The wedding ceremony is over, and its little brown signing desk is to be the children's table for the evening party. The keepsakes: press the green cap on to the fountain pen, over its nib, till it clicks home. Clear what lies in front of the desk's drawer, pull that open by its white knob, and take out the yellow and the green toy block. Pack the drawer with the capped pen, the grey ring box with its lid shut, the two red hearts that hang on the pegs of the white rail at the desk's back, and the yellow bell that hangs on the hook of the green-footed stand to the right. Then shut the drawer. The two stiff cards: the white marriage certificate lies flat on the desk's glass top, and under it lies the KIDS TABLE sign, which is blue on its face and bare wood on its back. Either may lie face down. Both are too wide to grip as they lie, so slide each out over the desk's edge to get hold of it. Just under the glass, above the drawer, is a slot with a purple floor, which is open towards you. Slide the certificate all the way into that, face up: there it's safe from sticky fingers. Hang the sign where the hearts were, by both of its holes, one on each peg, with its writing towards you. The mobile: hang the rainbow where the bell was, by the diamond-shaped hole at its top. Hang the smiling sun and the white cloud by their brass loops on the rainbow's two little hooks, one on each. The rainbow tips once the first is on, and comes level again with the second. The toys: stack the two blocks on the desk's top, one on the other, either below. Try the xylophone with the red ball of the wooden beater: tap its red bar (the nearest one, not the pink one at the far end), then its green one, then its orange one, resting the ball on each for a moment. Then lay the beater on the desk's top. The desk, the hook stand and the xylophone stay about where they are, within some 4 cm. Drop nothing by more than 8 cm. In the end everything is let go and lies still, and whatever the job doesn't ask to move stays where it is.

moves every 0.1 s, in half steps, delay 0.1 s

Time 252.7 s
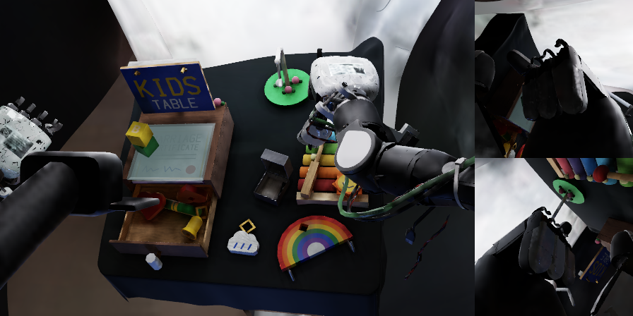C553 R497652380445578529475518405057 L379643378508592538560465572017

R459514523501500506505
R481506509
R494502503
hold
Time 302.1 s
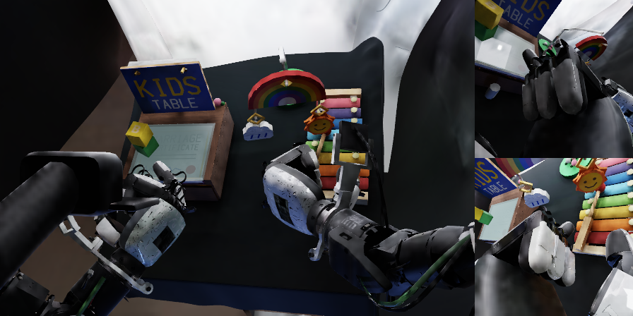C553 R499658357530562573593500462046 L425644352469559575588487547072

R468526513494496501500 L355486532494472511500
R482514503 L360484550496470511500
R492504501 L374480574498472511500
L385478590502474510500
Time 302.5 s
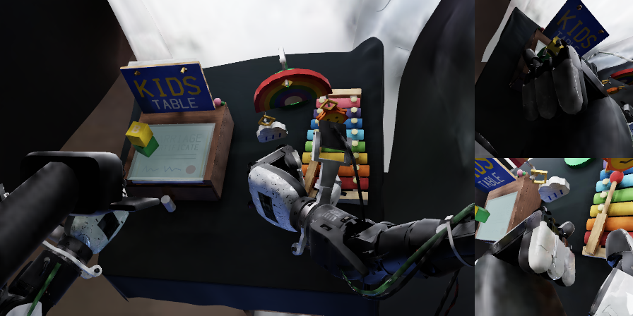C553 R494662359528564571593500464046 L399646357454564561577494564072

L404478593502478510500
L422478590501482506500
L445482570501486504500
L460482553502490502500
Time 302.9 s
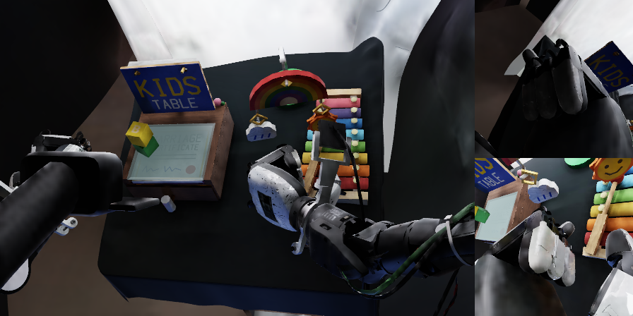C553 R494662359528564571593500464046 L382644373443564552567499574072

L481490530
L492494513
L498498502
hold
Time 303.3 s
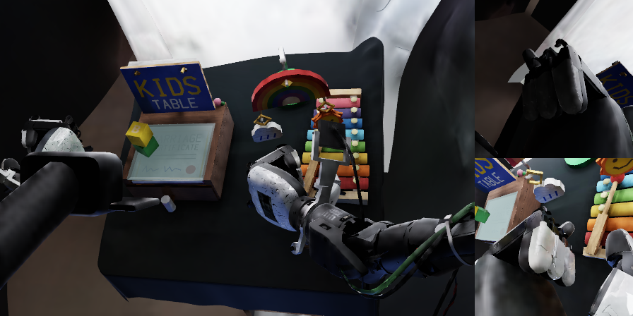C553 R494662360528564571593500464046 L378643378441563550564499577072

hold
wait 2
R502506500
R502512500
R502516502
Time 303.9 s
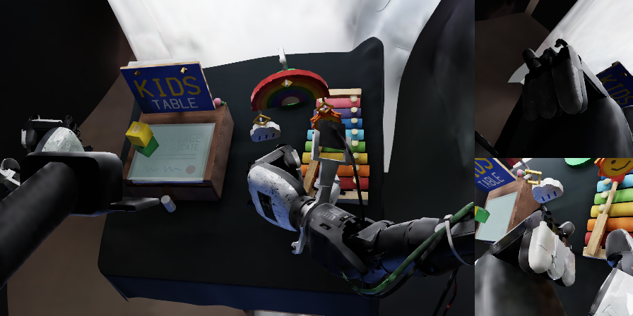C553 R494663360528564572593500464046 L378643378441563550564499577072

R500514500
R500514500
R500514500
R500516500
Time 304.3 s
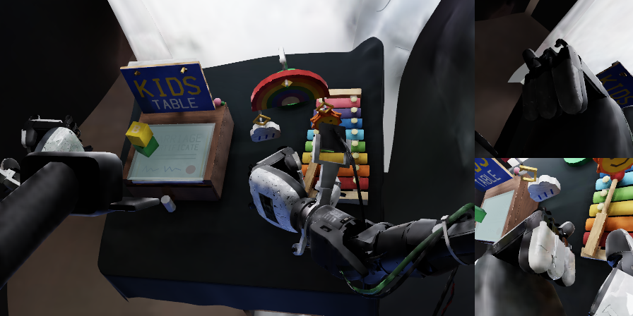C553 R494665360528564572593500464046 L378643378441563550564499577072

R500516498
R498516498
R498516498
R498516500
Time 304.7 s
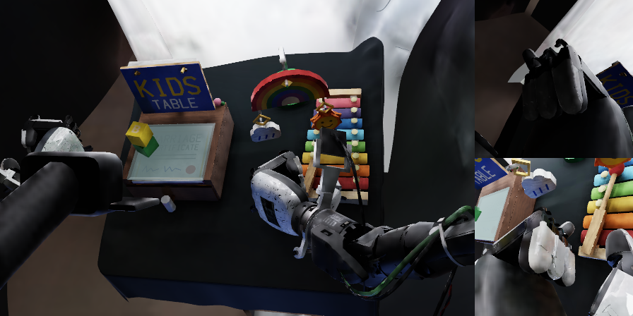C553 R494668360528564572593500464046 L378643378441563550564499577072

R500514500
R500516498
R500516498
R500518498
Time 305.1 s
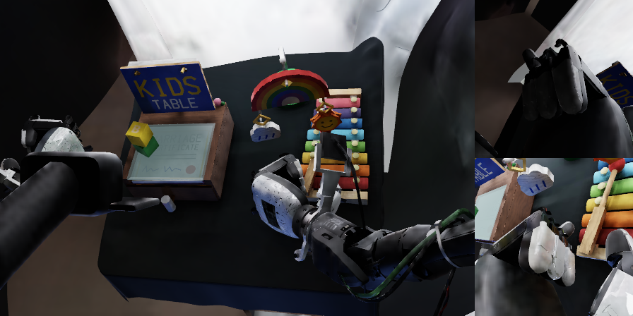C553 R494670361528563573593501464046 L378643378441563550564499577072

R500500500500500500500
R500500500500500500500
hold
hold
